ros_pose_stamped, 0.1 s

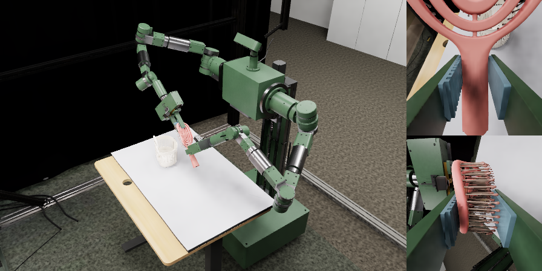R 409 -16 302, -5 79 -61, 26 -58 -77, 30. L 410 70 216, 26 -71 -65, -97 -19 -18, 24. Camera 1169 1300 1291, -46 -68 -56, -83 56 0
right_pose: {position: {x: 0.4093, y: -0.0163, z: 0.3018}, orientation: {x: -0.889, y: -0.126, z: -0.036, w: 0.438}}
right_gripper: {position: 0.0295}
left_pose: {position: {x: 0.4101, y: 0.0697, z: 0.2162}, orientation: {x: 0.678, y: -0.605, z: 0.368, w: 0.198}}
left_gripper: {position: 0.0242}

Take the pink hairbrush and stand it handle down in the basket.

right_pose: {position: {x: 0.4093, y: -0.0162, z: 0.3020}, orientation: {x: -0.889, y: -0.126, z: -0.037, w: 0.438}}
right_gripper: {position: 0.0000}
left_pose: {position: {x: 0.4101, y: 0.0697, z: 0.2162}, orientation: {x: 0.680, y: -0.602, z: 0.369, w: 0.197}}
left_gripper: {position: 0.0519}
